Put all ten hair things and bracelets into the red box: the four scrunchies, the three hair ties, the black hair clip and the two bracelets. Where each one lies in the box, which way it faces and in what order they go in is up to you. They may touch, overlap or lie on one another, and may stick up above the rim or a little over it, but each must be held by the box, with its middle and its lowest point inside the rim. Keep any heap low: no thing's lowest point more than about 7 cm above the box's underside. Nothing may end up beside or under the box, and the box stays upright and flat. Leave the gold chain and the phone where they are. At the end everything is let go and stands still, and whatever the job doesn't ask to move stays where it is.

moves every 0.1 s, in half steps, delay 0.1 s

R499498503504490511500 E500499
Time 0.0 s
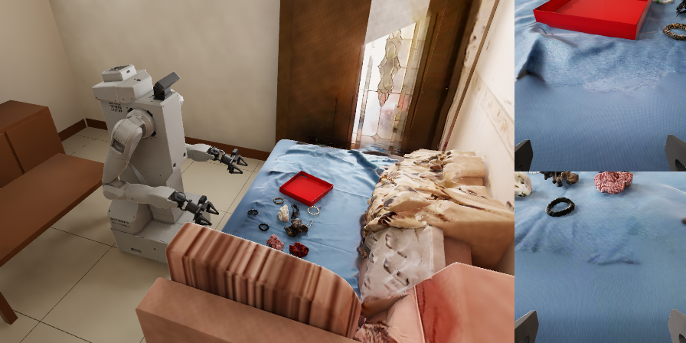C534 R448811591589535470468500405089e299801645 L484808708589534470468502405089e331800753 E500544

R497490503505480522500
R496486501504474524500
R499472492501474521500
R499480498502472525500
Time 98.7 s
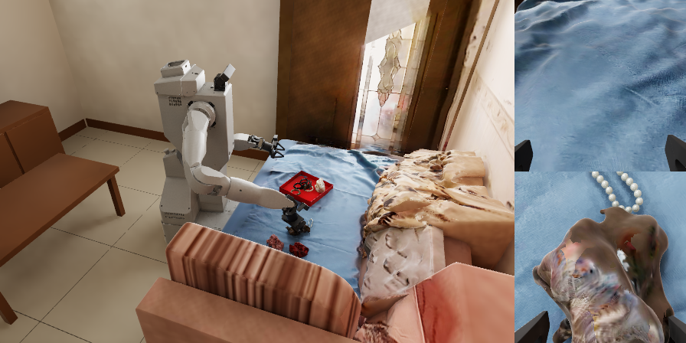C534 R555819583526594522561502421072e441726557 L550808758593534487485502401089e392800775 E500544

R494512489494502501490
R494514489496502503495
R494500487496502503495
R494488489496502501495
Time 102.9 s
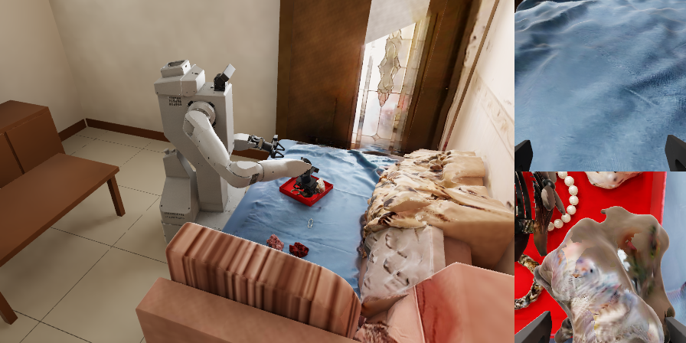C534 R580809652522595524576499435070e482733576 L550808757593534487485502401089e392800775 E500544

R504536518
R501532510e514502510
R501526506e511498509
R503518504
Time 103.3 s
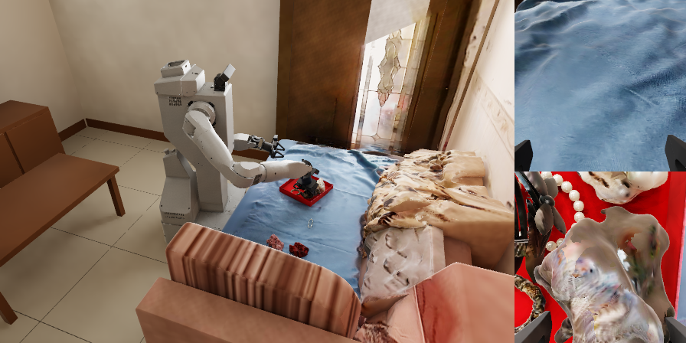C534 R578817654519595524576501435070e484735579 L550808757593534487485502401089e392800775 E500544

R509504507500498500520
R507502505500498500520
R505500503500498500514
hold
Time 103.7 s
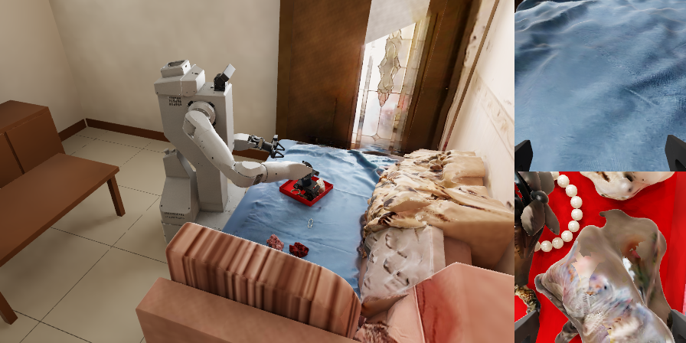C534 R580816655520595524576501435089e485735579 L550808757593534487485502401089e392800775 E500544

R498492498
R496482499
R495468493
R490460489
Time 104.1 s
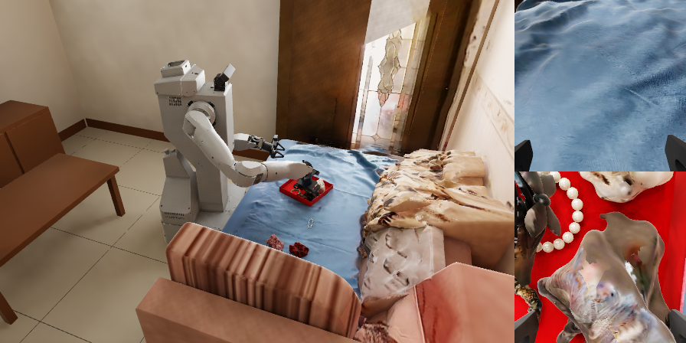C534 R580814655520595524576501436089e485733578 L550808757593534487485502401089e392800775 E500544

R490454471
R491452461
R496468470
R500486484
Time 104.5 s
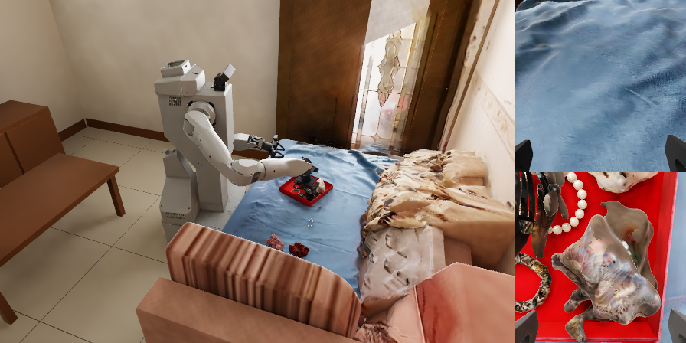C534 R578806649520595524576501435089e482730575 L550808757593534487485502401089e392800775 E500544

hold
hold
hold
hold
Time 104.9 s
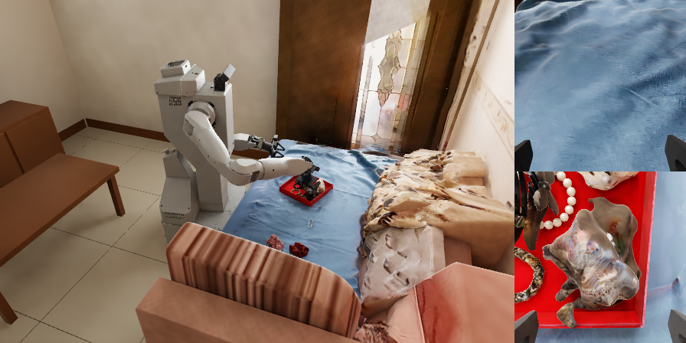C534 R579805648521595524576500435089e481728574 L550808757593534487485502401089e392800775 E500544

hold
R500496486
R498490470500496500500
R499492446500492498495
R506488425499490496495
R506488414499488496491
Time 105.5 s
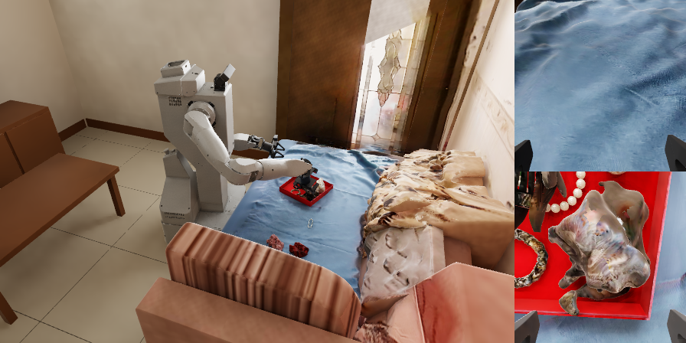C534 R576806643517595526581502441084e479726572 L550808758593534487485502401089e392800775 E500544

R508490412500486498495e467498478
R505494417500484498491e465510483
R503502419502486498494
R487518419500484502491
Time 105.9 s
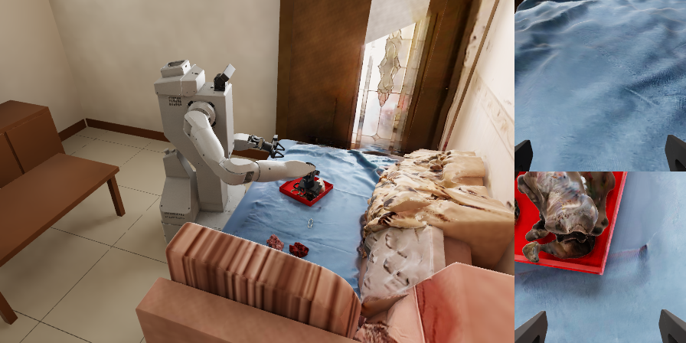C534 R578802629517594529587499451073e474724568 L550808758593534487485502401089e392800775 E500544

R491514417498484502495
R503500417500484498491e475520491
R509490418499486496494e475526493
R503498419502484498492e477524493
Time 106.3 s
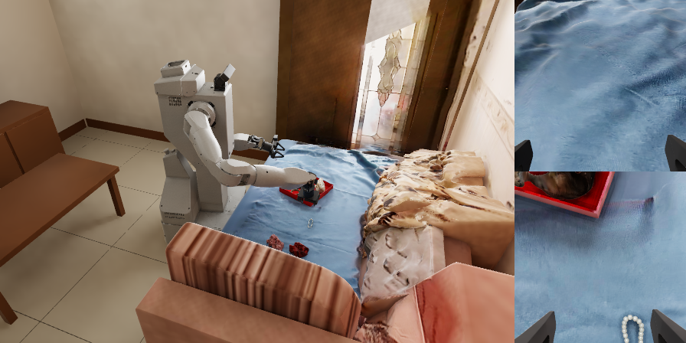C534 R578802615513594530593498463061e470725566 L550808758593534487485502401089e392800775 E500544

R486526413501486504495
R482532442499494504500
R496514456500494500500
R501504462500492500500
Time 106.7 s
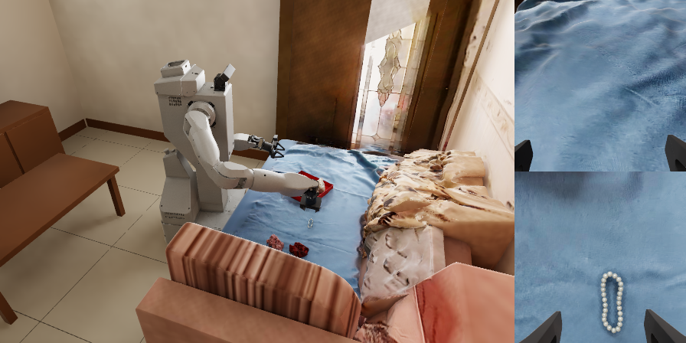C534 R575807602509595530595501470056e468727566 L550808758593534487485502401089e392800775 E500544

R500508458500492500500e494514501
R501506466e494516501
R500516484
R493530491
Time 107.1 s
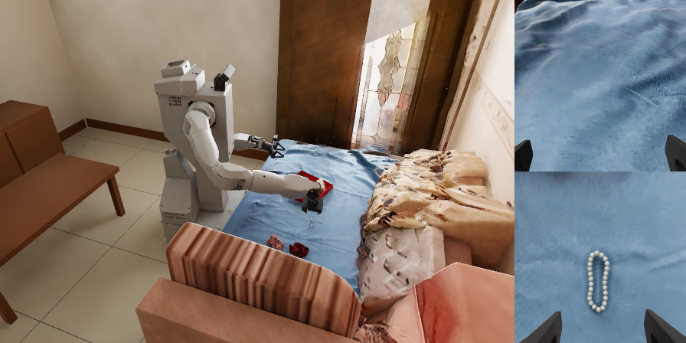C534 R577806597510595531596499474056e467728566 L550808758593534487485502401089e392800775 E500544

R495530493
R499520496
R504516497
R504516497
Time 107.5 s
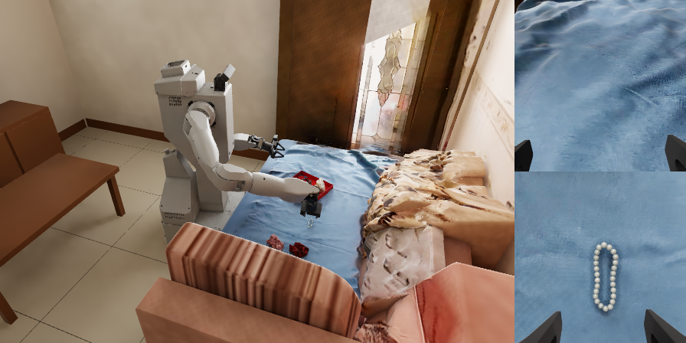C534 R575811595508595531596500474056e467730566 L550808758593534487485502401089e392800775 E500544

R503516495
R500514498
R502508498
hold
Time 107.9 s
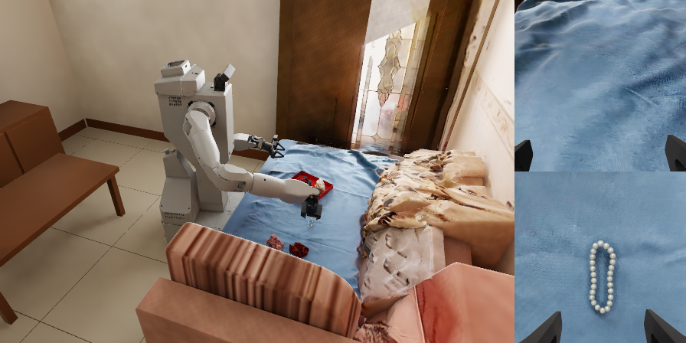C534 R576813594508595531596500473056e468730567 L550808758593534487485502401089e392800775 E500544

hold
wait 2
R501518506
R502534512
R502542514500504500500
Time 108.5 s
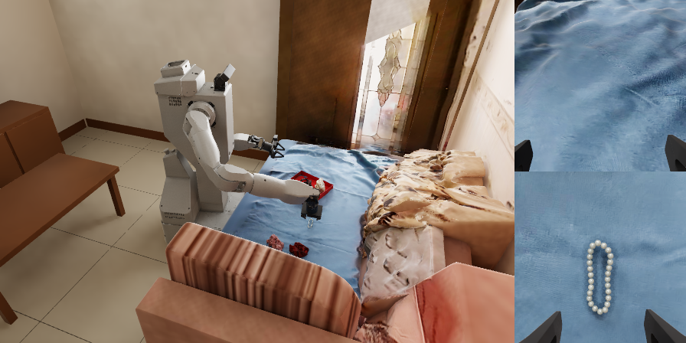C534 R577815595509595530596499473056e468731567 L550808758593534487485502401089e392800775 E500544

R500540516
R500536512
R501532510500504502500
R503526508
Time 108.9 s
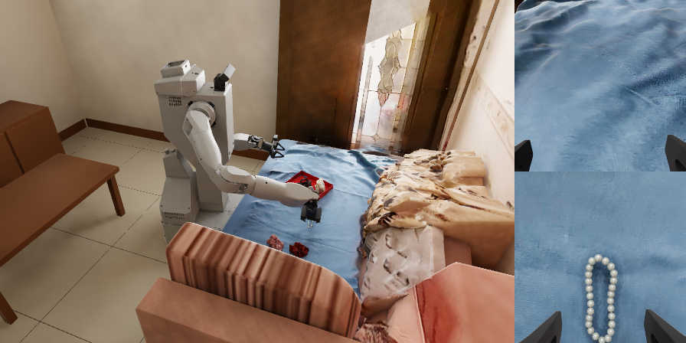C534 R577822597509595530596500471056e470734569 L550808758593534487485502401089e392800775 E500544

R501520508
R501514506
R501510504
R500510502500500500495
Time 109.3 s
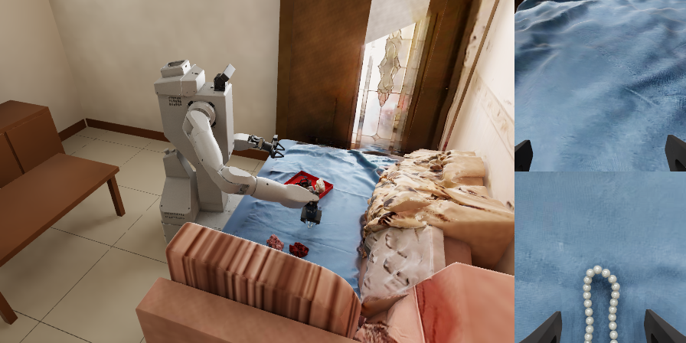C534 R577825598509595530596500471056e471736570 L550808758593534487485502401089e392800775 E500544

R500510502500500500495
R501510504500500500490
R501510504500500500490
R499508504500500500490
